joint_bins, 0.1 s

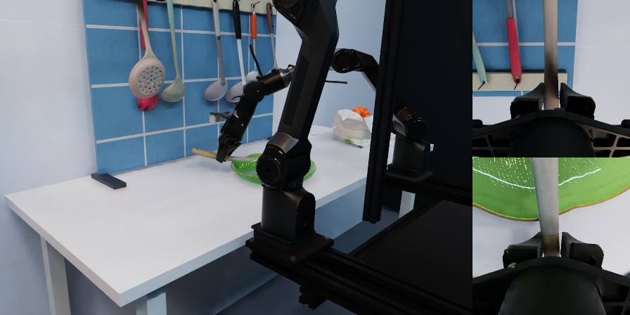R joints 43 132 -102 -2 41 23, 405 65 47, 32 25 -91, -38 92 11, 20. L joints 6 79 -86 -19 20 16, 444 302 485, 99 -1 -13, 2 100 0, 23. Camera -402 839 358, 67 -69 -27, -72 -70 1

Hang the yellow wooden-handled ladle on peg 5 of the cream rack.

128 125 124 128 136 128 0 127 136 122 125 126 132 1
